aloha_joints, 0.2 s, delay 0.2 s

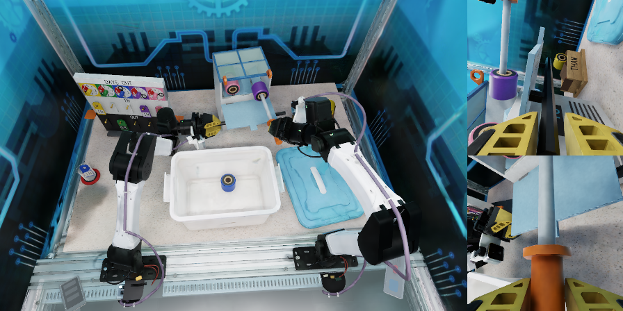R joints 12 74 63 -29 -24 33, 350 -159 237, 59 56 -58, 9 -76 -64, 21. L joints -14 135 78 67 74 70, 451 23 145, 2 -100 3, -20 -4 -98, 18. Camera -183 2 945, 53 -3 -85, -5 -100 0
[-0.252, 2.358, 1.354, 1.161, 1.298, 1.217, 0.19, 0.207, 1.297, 1.105, -0.506, -0.427, 0.567, 0.22]

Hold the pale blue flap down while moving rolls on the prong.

[-0.252, 2.358, 1.354, 1.161, 1.298, 1.217, 0.18, 0.206, 1.295, 1.111, -0.488, -0.437, 0.564, 0.00]
